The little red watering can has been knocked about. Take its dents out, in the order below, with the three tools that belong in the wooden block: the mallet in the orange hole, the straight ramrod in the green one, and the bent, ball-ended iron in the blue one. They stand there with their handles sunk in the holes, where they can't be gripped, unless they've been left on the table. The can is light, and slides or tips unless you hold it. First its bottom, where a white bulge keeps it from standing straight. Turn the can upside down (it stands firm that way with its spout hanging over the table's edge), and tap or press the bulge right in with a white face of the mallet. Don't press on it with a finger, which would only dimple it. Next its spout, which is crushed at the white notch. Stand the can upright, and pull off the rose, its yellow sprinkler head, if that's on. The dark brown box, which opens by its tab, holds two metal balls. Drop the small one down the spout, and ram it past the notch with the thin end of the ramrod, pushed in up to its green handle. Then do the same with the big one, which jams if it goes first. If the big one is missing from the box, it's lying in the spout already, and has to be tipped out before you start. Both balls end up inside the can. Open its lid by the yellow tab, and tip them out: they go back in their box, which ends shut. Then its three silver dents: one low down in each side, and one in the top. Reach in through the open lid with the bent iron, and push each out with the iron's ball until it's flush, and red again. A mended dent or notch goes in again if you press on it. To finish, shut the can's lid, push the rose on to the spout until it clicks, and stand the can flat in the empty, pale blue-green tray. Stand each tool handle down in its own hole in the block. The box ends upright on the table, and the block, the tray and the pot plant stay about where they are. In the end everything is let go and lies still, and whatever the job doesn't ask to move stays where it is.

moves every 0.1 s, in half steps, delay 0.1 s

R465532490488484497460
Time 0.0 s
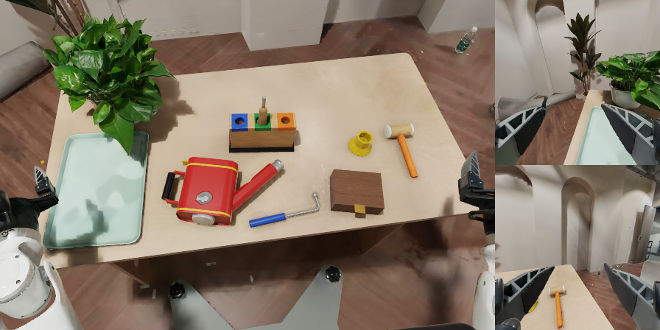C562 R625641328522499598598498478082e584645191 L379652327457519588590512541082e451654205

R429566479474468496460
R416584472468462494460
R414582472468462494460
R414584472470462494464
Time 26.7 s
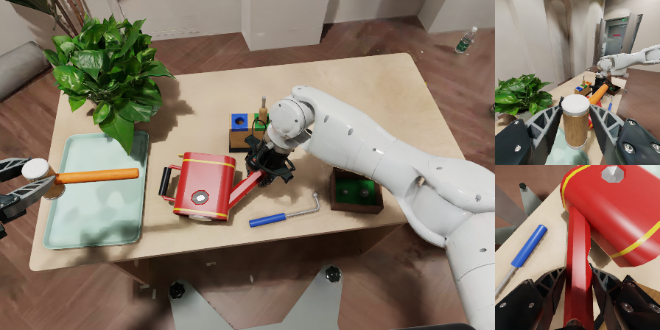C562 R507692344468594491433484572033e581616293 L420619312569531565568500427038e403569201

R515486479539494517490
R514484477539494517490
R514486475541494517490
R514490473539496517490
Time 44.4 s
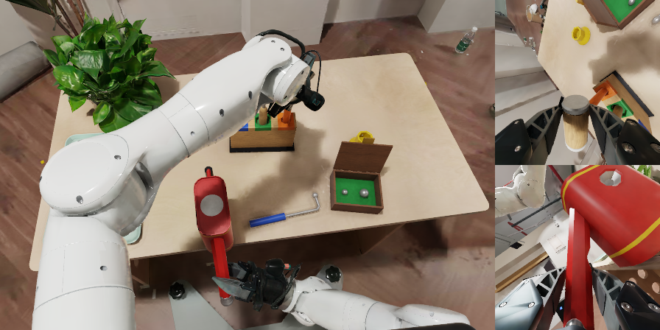C562 R482696284410461518488563576033e579655248 L532649380531579552444560443038e454597292

L498564498
L500552498
L500540500
L500524498
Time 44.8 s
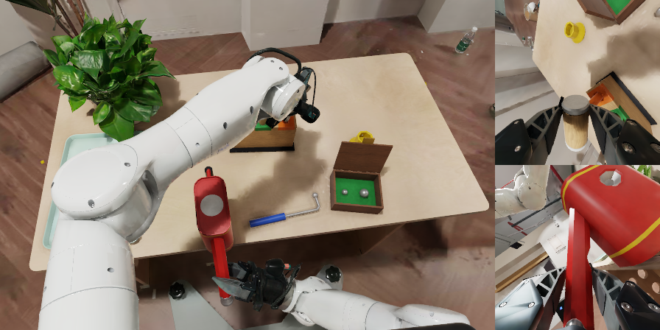C562 R482696284410461518488563576033e579655248 L532659380531579552444560442038e455601291

L500520498
L500520500
L500524500
L500520500
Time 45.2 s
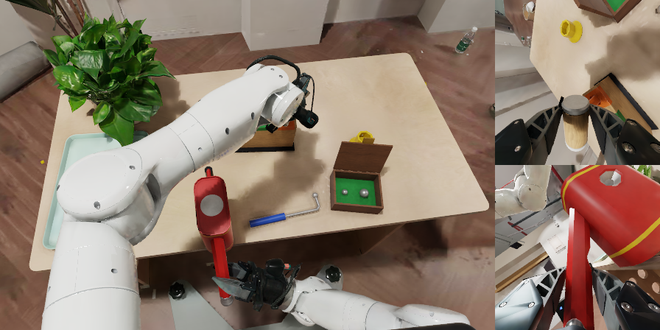C562 R482696284410461518488563576033e579655248 L532663380531579552444560442038e455603291

L500518500
L498516500
L500516498
L500514498
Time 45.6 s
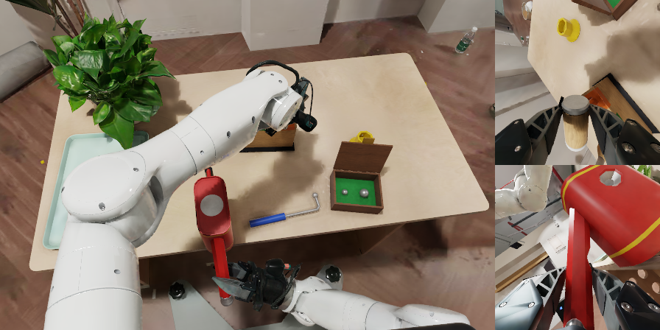C562 R482696284410461518488563576033e579655248 L532666380531579552444560442038e456604291

L500508500
L498504500
L498504500
L498504500
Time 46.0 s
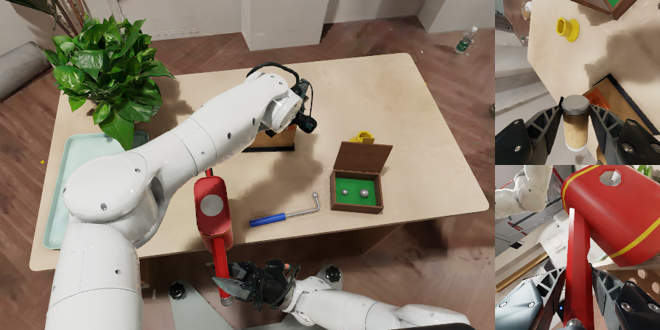C562 R482696284410461518488563576033e579655248 L532667380531579552444560443038e456605290

L498504500
L498504500
L498504500
L498504498
L498504498
L500504498500500500523
L500504498500500500523
L498502498500500500519
L500494502
L500494504
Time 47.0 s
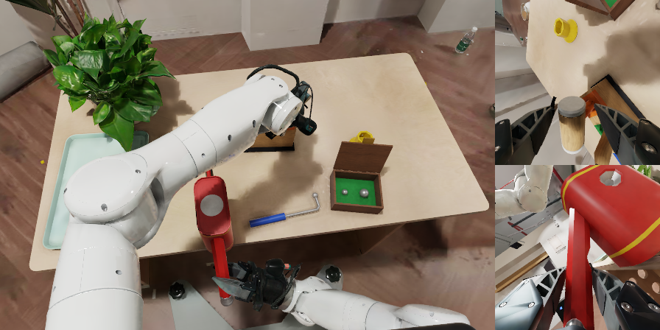C562 R482696284410461518488563576033e579655248 L532668379531579552444560443059e456605290

L500496504
L500496502
hold
hold
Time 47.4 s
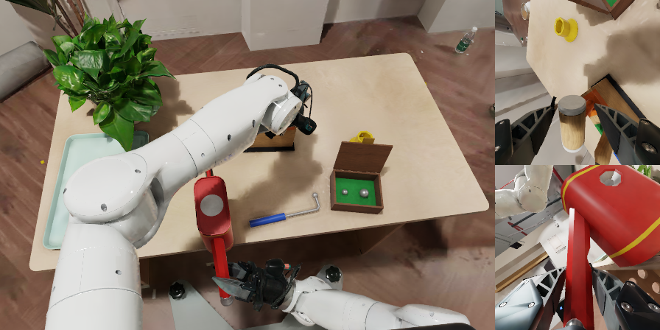C562 R482696284410461518488563576033e579655248 L532668380531579552444560443059e455605290

L478458472500498498500
L458416443500496498500
L430424437499480486500
L414456436496468474500
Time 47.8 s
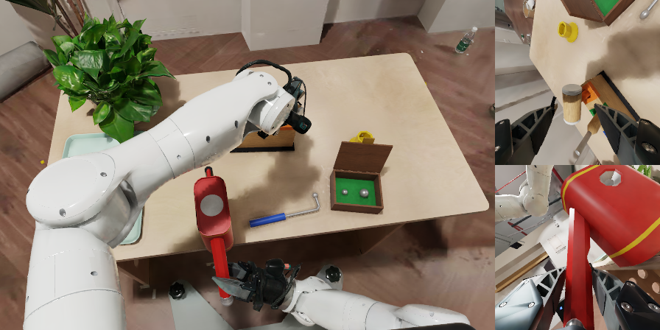C562 R482696284410461518488563576033e579655248 L525658373530578554449561440059e444602287

L396484437494462470500
L398486441494460470500
L398488441494462468500
L398486443494462468500e420538400
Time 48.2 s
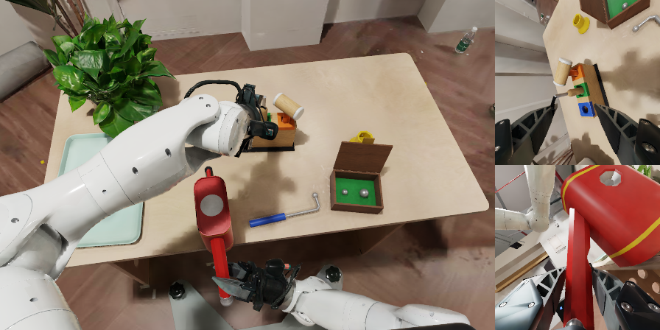C562 R482696284410461518488563576033e579655248 L504653362530574560482567428059e423606273

L394488443494460468500e429534393
L397484445496462464500
L393484447496462464500
L391486447494462466500
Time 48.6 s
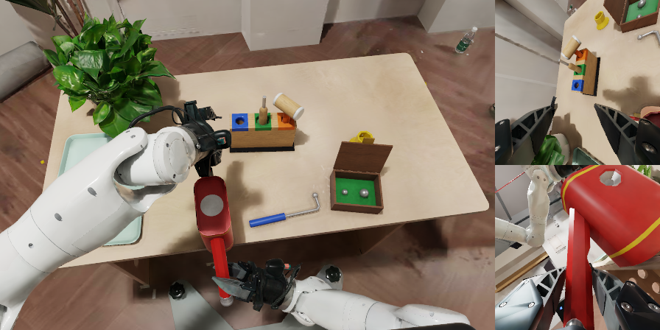C562 R482696284410461518488563576033e579655248 L482649351531568567521563426059e408609251

R498470502510504503490 L391486445494464466500
R494440506520508503490 L391484447496464464500
R487412507536514506490 L389486447496464464500
R485404509546518507490 L389488447494466466500
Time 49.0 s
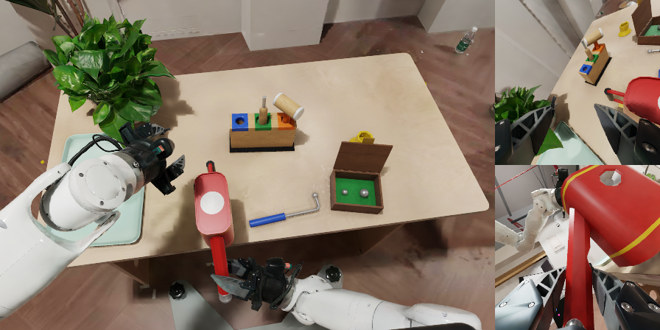C562 R481690285411459519492555583033e583654248 L460646341530562573557550434059e399597227

R485406513550520505490e521496491 L387490446494466466500
R485410515550520503490e513500483 L387492444494466464500
R491414521548524505490 L386498440492466463500e537376458
R493420520548522503490 L383494444493466461500e538404464
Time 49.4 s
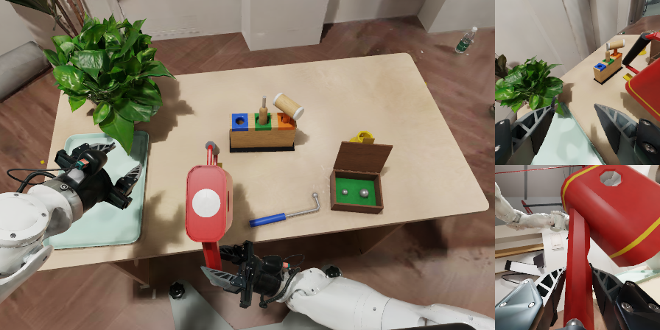C562 R478673288414452516505523597033e588653247 L438641330529554579583527451059e401569213

R493424520548522499490 L383496444493468461500
R494426524548522497490e497510458 L383492444495468462500
R498432524548522495490e489514447 L428496467497482478500
R500438528544524495490 L473502488500494496500
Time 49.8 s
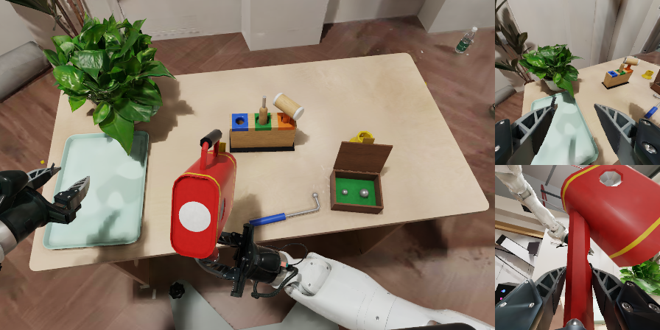C562 R477660291413451510520486597033e589654244 L417639320526550582595501469059e407556206

R500440526545524493490
R500442528547524491490
R504448528545522487490
R506452530543522485490
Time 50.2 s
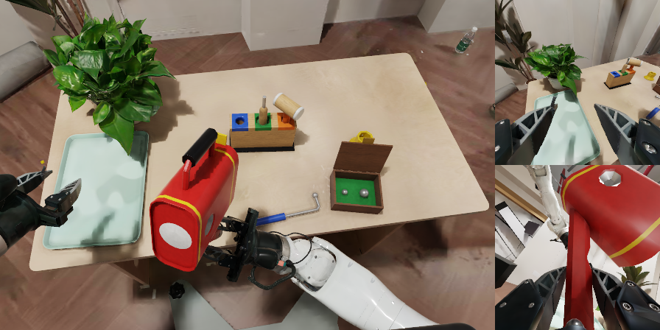C562 R476651297410458509532448579033e588655236 L415639319526550583596500470059e407555206

R508458533543524485490
R510462533543524483490
R512466535541522481490
R514468535541522481490
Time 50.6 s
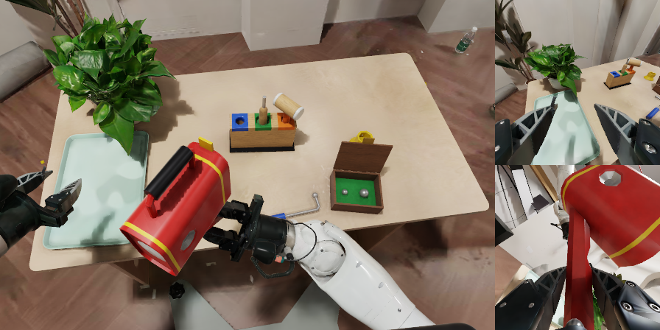C562 R478647303406469512532424557033e588655234 L415640319526550583596500470059e407555206

R516474535542522477490
R516478535540522477490e524492508
R520484537538522474490e527490512
R520492535536520470490
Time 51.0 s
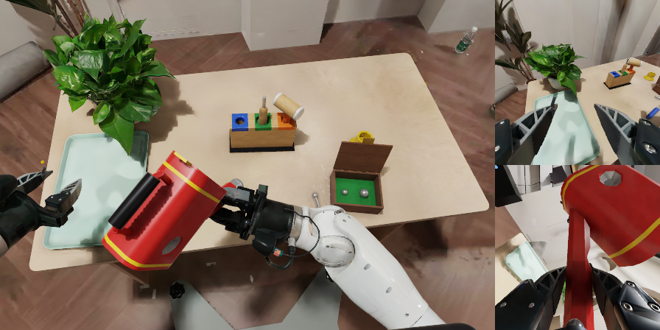C562 R481646312403486522519405523033e591655234 L415640319526550583596500470059e407555206

R521494540536520468490
R521496542534522468490
R525502542532522468490
R525506540532520466490
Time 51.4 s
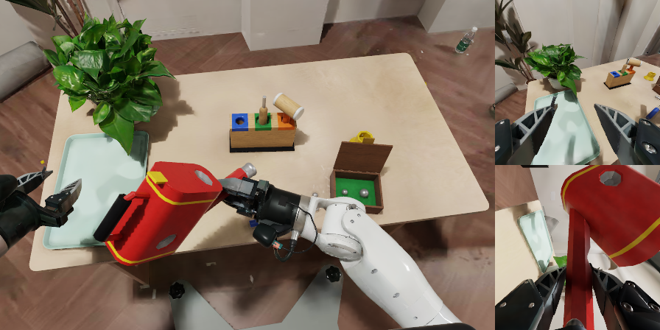C562 R485648319406502534498400501033e594653235 L415640319526550583596500470059e407555206

R527512544528520464490
R527514544526520464490
R529520544527520462490
R529524544525520460490
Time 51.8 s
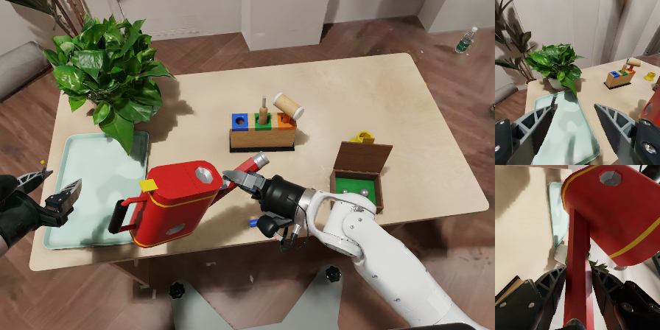C562 R492654329416520550468407484033e597652236 L415640319526550583596500470059e407555206

R531528548523520459490
R531530548523520461490
R531540548518520463490
R527546544514518465490
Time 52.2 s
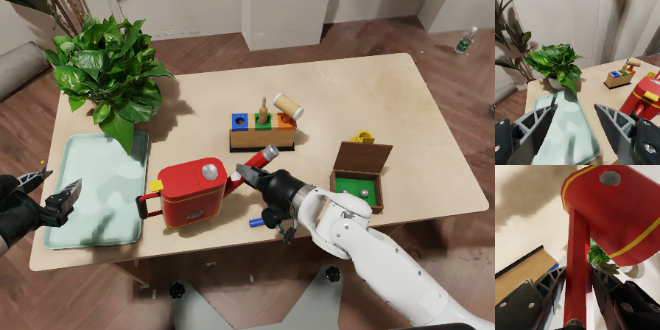C562 R500664339434535567437426477033e597651239 L415640319526550583596500470059e407555206

R512542527509510479490
R499538512504504494490
R496520504
R496502502
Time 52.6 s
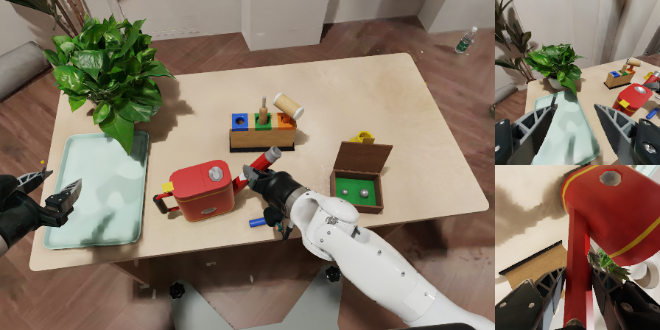C562 R504674344445540573426437479033e596652241 L415640319526550583596500470059e407555206

R494492500
R496490500
R496490500
R494490500
R496492502
R498494502
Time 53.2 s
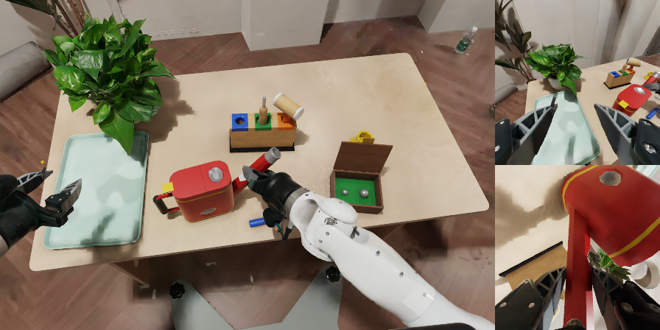C562 R503674344444540573426436479033e596652241 L415640319526550583596500470059e407555206

R498496502
R500496502
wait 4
R500506500
R500512500
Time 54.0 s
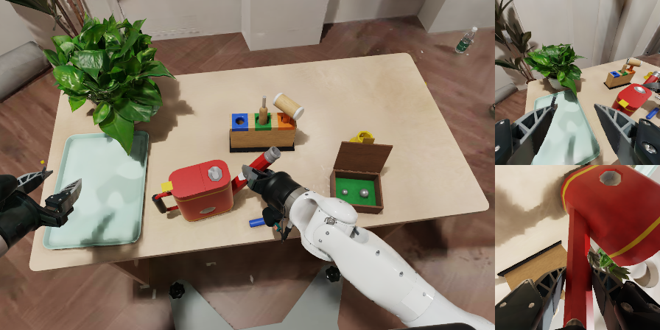C562 R503673344444539573426436478033e595652241 L415640319526550583596500470059e407555206

R502516498
R500516498
R500516498
R500518498
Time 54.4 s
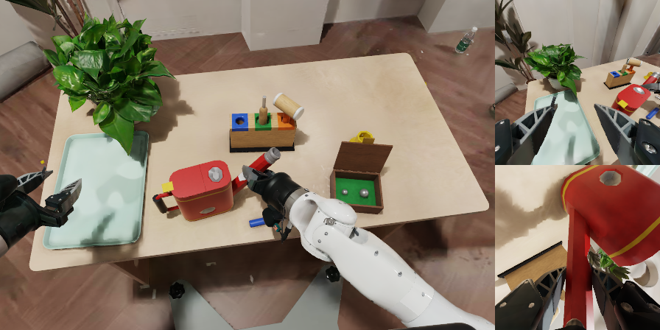C562 R503675344444539573427436478033e595652241 L415640319526550583596500470059e407555206

R500518496
R500500500500500500490
hold
hold
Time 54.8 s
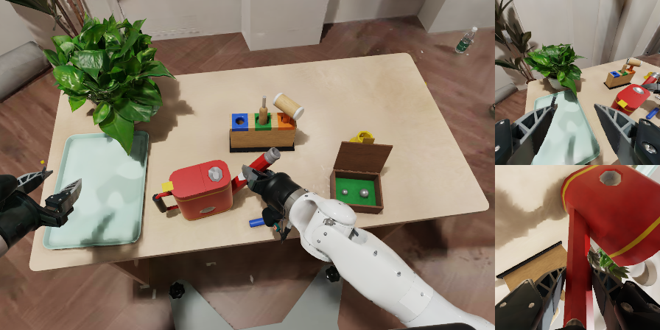C562 R503675345444538573427435478033e595652241 L415640319526550583596500470059e407555206

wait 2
R500502500500500500530
R500502500500500500530
R500504500500500500525
R500506498500500500506
R500506498
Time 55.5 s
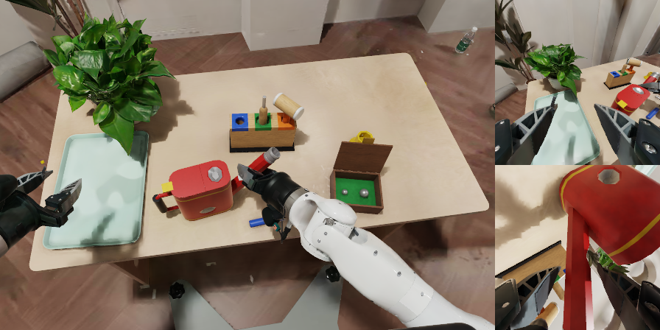C562 R503674345444537574427435477061e595652241 L415640319526550583596500470059e407555206

R502506498
R500504498
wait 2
R535484458496502502500
R568466418494504504500
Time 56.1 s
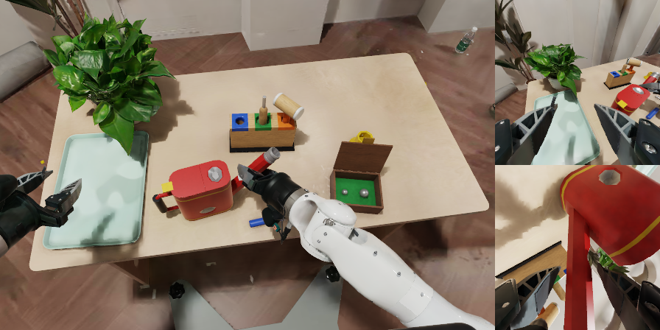C562 R504674343444538573428435478061e597651239 L415640319526550583596500470059e407555206

R579492421479514517500
R574526437462522528500
R571538453456526531500
R567536462458528531500
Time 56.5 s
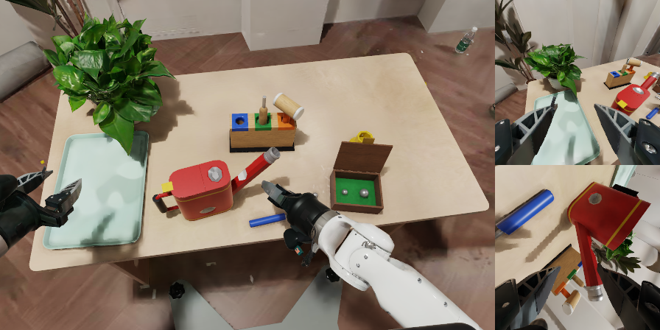C562 R518674330446543572437422500061e606647225 L415640319526550583596500470059e407555206

R566534468460530531500
R564532470460532531500
R562528474460534531500
R562524476460534531500
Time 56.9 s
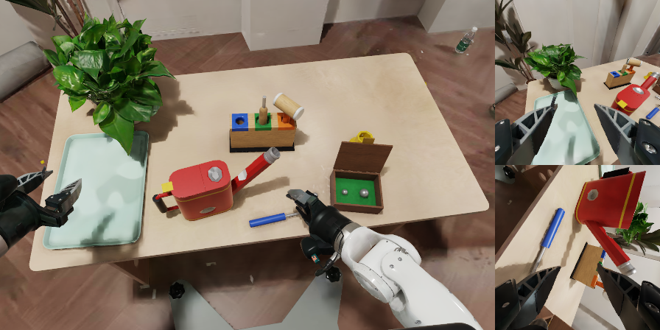C562 R531681323450553569461415537061e607644213 L415640319526550583596500470059e407555206

R561520480462536530500
R561518486462536530500
R559516490464538530500
R563512494466540528500
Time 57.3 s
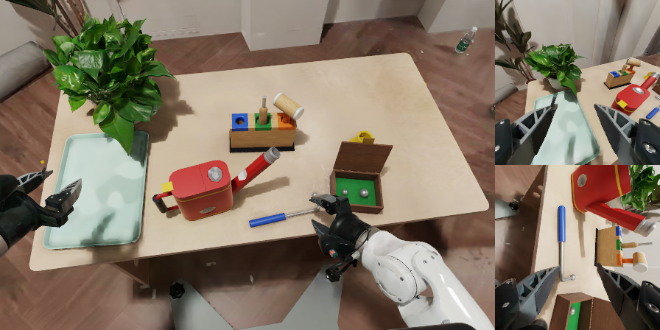C562 R544686320455562564494426566061e604644205 L415640319526550583596500470059e407555206

R559510494466540528500
R558508500466542528500
R556504504468544528500
R557500510468544526500
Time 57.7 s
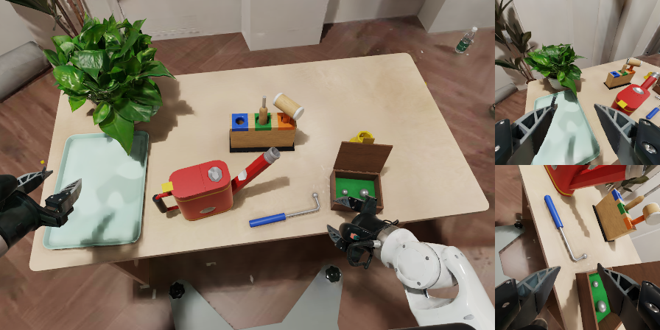C562 R556689318460570560530448580061e598646202 L415640319526550583596500470059e407555206

R557498514470544526500
R557494518472546524500
R555492520472546524500
R555490524472546524500
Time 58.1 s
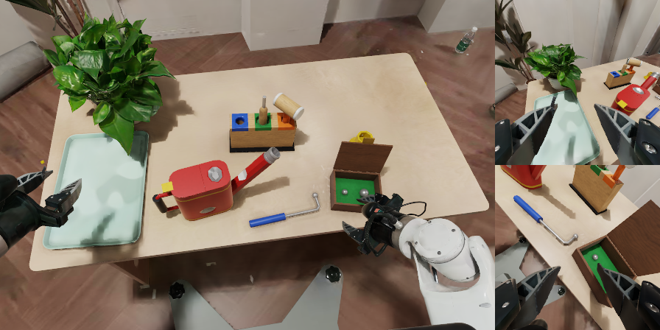C562 R568690319466577554563476574061e593650206 L415640319526550583596500470059e407555206

R556488528474548522500
R554484530475550520500
R529486522487528513500
R509490515500506504500
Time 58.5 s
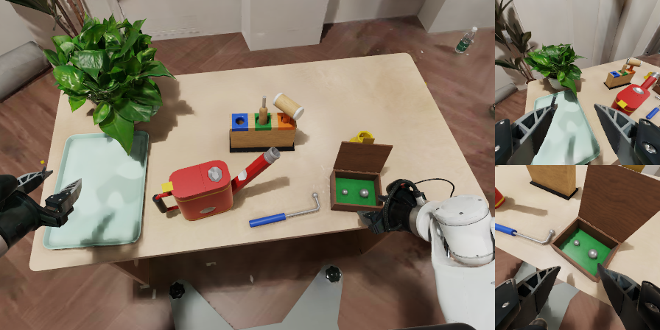C562 R578689323471582549586500551061e591653215 L415640319526550583596500470059e407555206

R502496504
R500496502
hold
hold
R489502517494480494467
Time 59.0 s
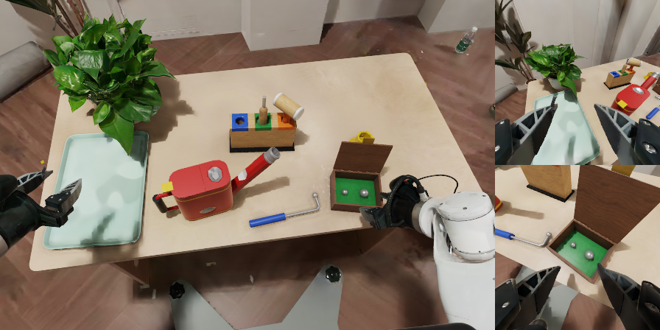C562 R579688324471582549587501550061e593653218 L415640319526550583596500470059e407555206

R478508535487462485467
R479508547483456481479
R479506547483456481500
R483514545487464483500
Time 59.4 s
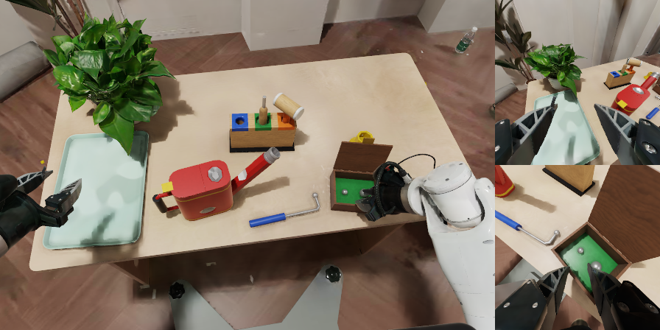C562 R572691330467590529568501573029e603648234 L415640319526550583596500470059e407555206

R483522541491472487500
R482532529496484494500
R485536519e493500520
R483544509e489504509
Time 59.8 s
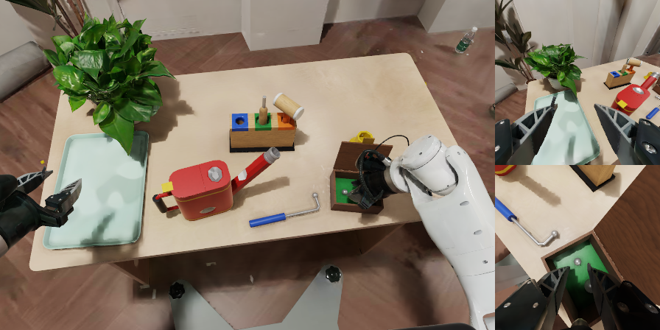C562 R570696336469593522559500581029e606645246 L415640319526550583596500470059e407555206

R485546507
R490528505
R492508501
hold
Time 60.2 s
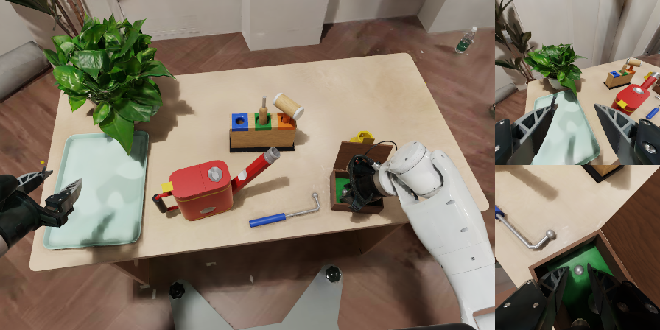C562 R567702337469593522558500581029e604646247 L415640319526550583596500470059e407555206

hold
hold
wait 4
R500500500500500500472
R500500500500500500472
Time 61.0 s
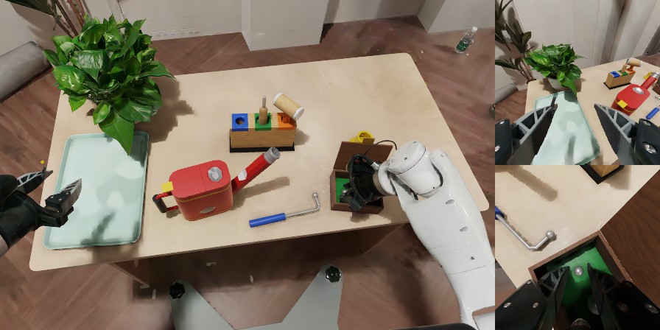C562 R567702337469593522558500581022e603646247 L415640319526550583596500470059e407555206

R500500500500500500486
R500500500500500500487
R500500500500500500487
R500500500500500500487
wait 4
R504468496
R509434493
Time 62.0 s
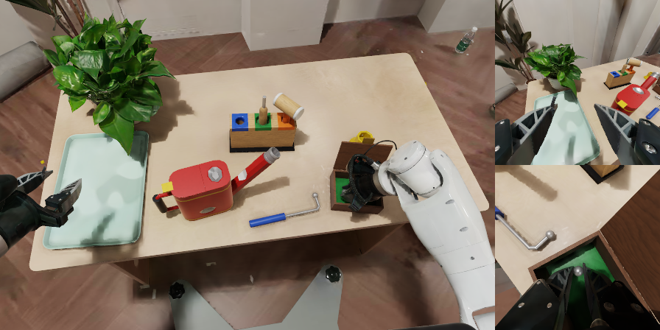C562 R567702337469593521559501581014e604646248 L415640319526550583596500470059e407555206

R522406503498498502490
R527396512496496504490
R528378528493490510490
R520366535489486515490e561396576
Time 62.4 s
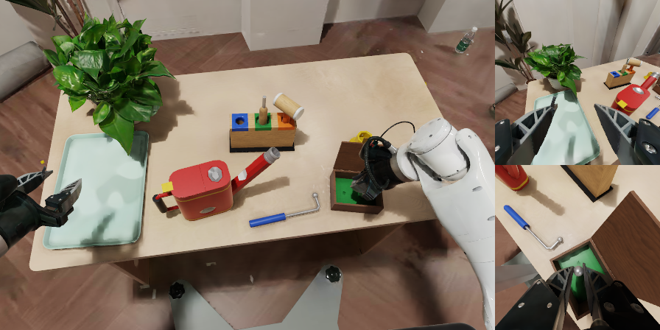C562 R569681337463592514554509583014e613635255 L415640319526550583596500470059e407555206

R491368544487486517490e554374590
R469376542485486515490
R427402535487486515490
R400426531489486515490
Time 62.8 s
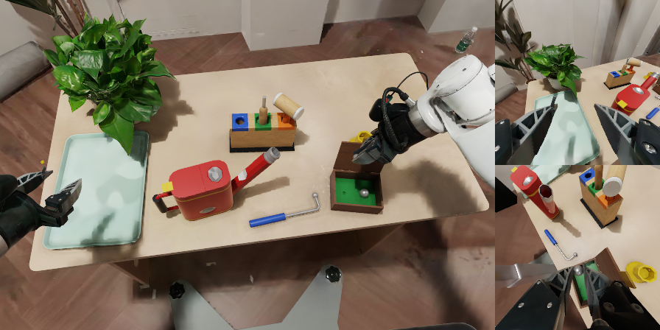C562 R562660342450587499544526586014e618619269 L415640319526550583596500470059e407555206

R373458518489486517490
R365474513491488515490
R358492503489488515490
R356500498489488515490e424498551
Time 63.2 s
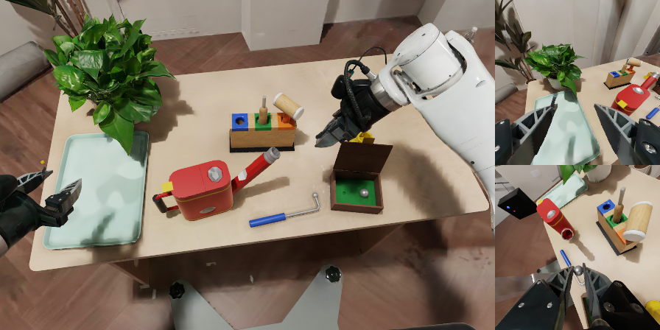C562 R534652345440579487531538587014e606613283 L415640319526550583596500470059e407555206

R414502498493492508490e458492529
R478500503
R502496504
hold
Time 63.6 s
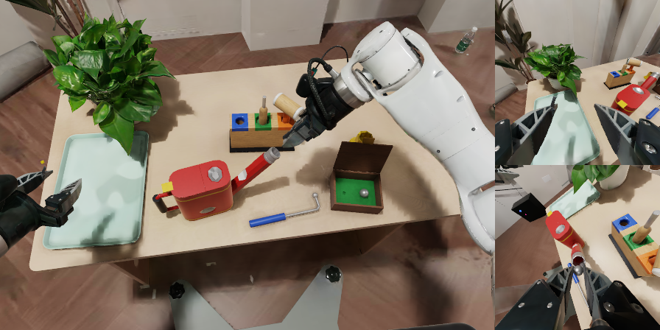C562 R523652345438577482527542587014e599613288 L415640319526550583596500470059e407555206

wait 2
R492510497
R484518495500498502490
R483520491
R486516493e502492502
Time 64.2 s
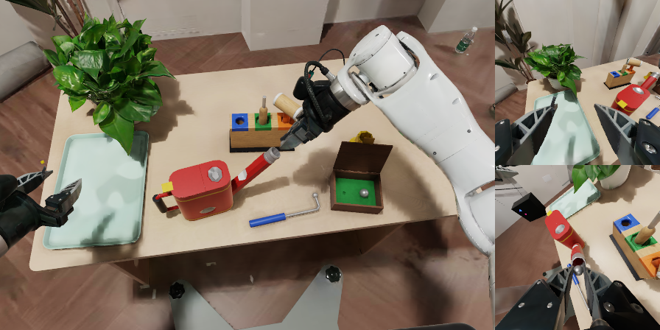C562 R522655344438577482526542587014e598614288 L415640319526550583596500470059e407555206

R490508495e508482505
R500508500
R496508500
R492512497
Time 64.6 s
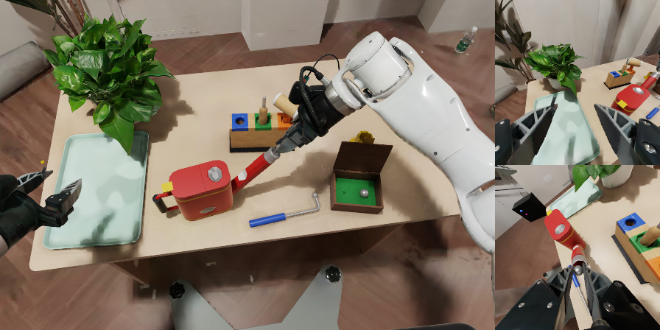C562 R520657344438576482526542587014e599613289 L415640319526550583596500470059e407555206

R488512493e502490504
R490508495e504484504
R502504500
hold
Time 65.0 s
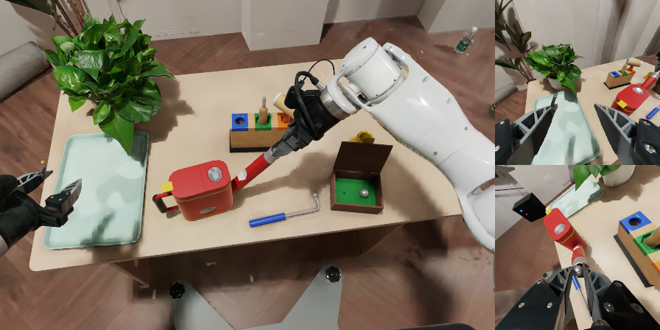C562 R518659343438576481526542587014e599612289 L415640319526550583596500470059e407555206

hold
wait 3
R500500500500498500516
R500500500500498500516
R500500502500500500512
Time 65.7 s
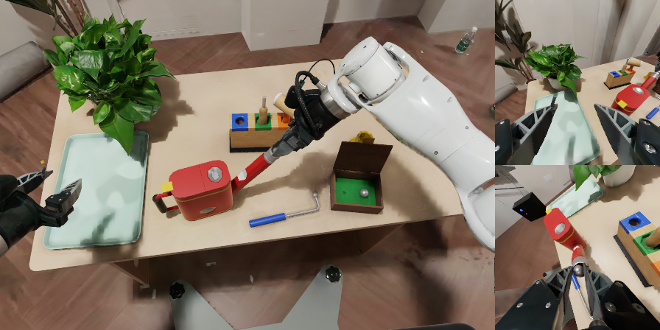C562 R518659343438576481525542587021e599611289 L415640319526550583596500470059e407555206

hold
hold
hold
hold
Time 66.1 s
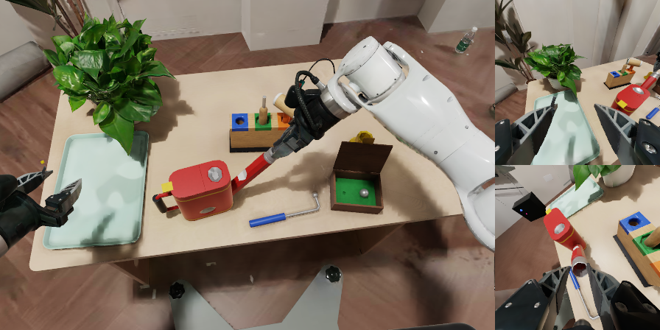C562 R518659343438576481525542587027e599611289 L415640319526550583596500470059e407555206

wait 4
R520472527508504501500
R542444555514508499500
R523458602532516496500
R491490632548522495500
R467508628550522495500
